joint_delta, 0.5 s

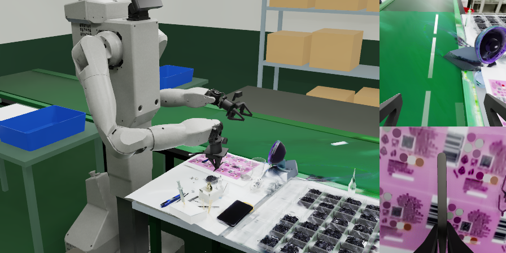R joints -37 -19 71 90 24 -51 68, 442 127 17, -4 24 -97, 99 17 0, 10. L joints -32 14 26 -123 19 27 15, 428 439 173, 94 0 -35, 0 -100 -2, 89. Camera 1367 -1445 880, -53 77 -34, 82 57 0

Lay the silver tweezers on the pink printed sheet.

R497507475520544486555515
